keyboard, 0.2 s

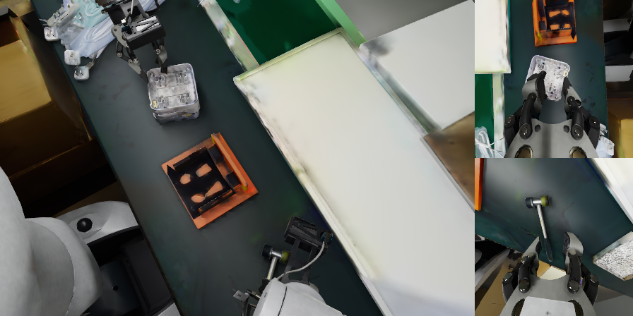R 91 656 -31, 10 99 13, 92 -4 -40, 43. L -173 638 394, 34 72 -60, -88 3 -47, 29. Camera 767, 0 95 31, 100 0 0

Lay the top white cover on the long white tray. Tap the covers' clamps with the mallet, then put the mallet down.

R> a11 f13 s6 k3 q2 j2 x7 L> a9 f6 s2 e5 j1 x9
